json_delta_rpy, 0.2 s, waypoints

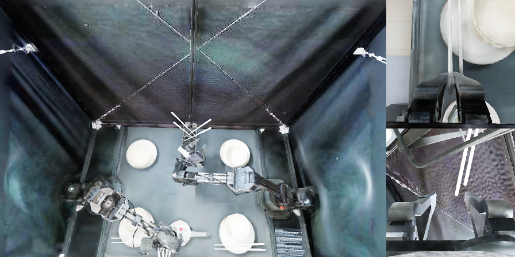R 237 -52 201, 84 -53 -9, 51 75 41, 39. L -224 147 66, 1 46 -89, 100 1 1, 4. Camera -206 5 1248, 45 -1 -89, 2 -100 2

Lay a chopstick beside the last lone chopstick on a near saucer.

{"right": {"position": {"x": 42.9, "y": -5.3, "z": 9.6}, "rotation": {"roll": 3.7, "pitch": -5.6, "yaw": -1.1}, "grip": 0.65}, "left": {"position": {"x": -4.0, "y": 8.5, "z": -15.5}, "rotation": {"roll": 2.0, "pitch": 0.4, "yaw": -1.1}, "grip": 0.00}}
